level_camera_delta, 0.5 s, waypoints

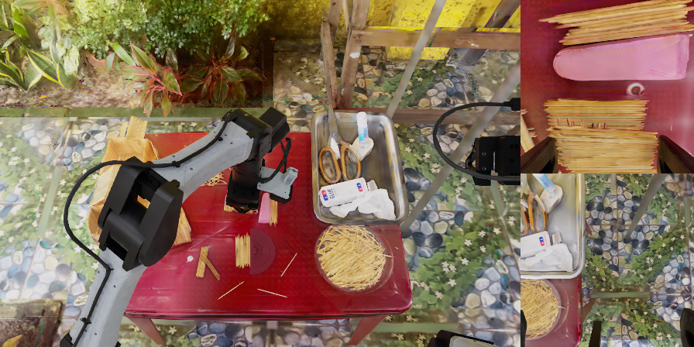R 374 539 321, 2 88 48, 100 -1 -2, 98. L -34 824 406, -6 100 -2, -14 -2 -99, 64. Camera 856, 0 87 49, 100 0 0

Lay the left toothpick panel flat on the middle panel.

L500512505502502504497
